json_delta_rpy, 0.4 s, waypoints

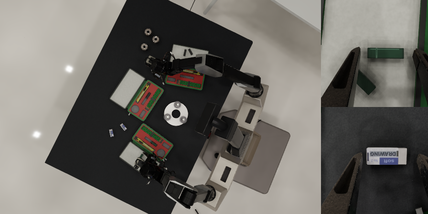R 537 -191 30, 53 -3 -85, -6 -100 0, 56. L 380 316 33, 66 -7 -74, -11 -99 0, 51. Camera 377 77 1464, 2 -5 -100, -90 -43 0

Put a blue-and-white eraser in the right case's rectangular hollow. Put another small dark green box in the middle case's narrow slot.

{"right": {"position": {"x": 2.3, "y": 1.1, "z": -14.6}, "rotation": {"roll": 0.0, "pitch": 0.0, "yaw": -0.1}, "grip": 0.52}, "left": {"position": {"x": 1.7, "y": 0.5, "z": -13.6}, "rotation": {"roll": -0.1, "pitch": 0.5, "yaw": 0.4}, "grip": 0.48}}
